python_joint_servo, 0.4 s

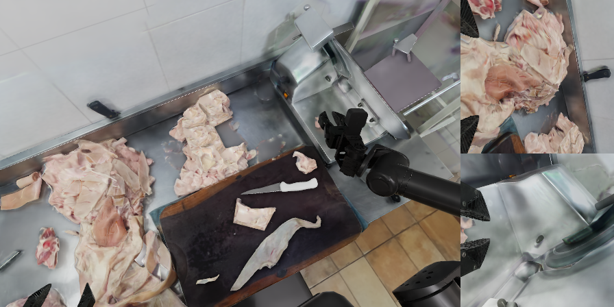R joints -1 -75 29 -110 -87 -7 -50, 516 -494 135, 79 -39 -48, -45 -89 -1, 25. L joints 18 20 45 -133 -3 54 -71, 376 424 179, 75 -35 -57, -42 -91 2, 95. Camera 227 33 964, 34 -16 -93, -43 -90 0
right.servo_j([-0.024, -1.307, 0.505, -1.926, -1.517, -0.122, -0.868])
right.gripper.move(0.025)
left.servo_j([0.314, 0.352, 0.786, -2.323, -0.051, 0.947, -1.235])
left.gripper.move(0.095)

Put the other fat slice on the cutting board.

right.servo_j([-0.024, -1.283, 0.521, -1.890, -1.510, -0.107, -0.831])
right.gripper.move(0.072)
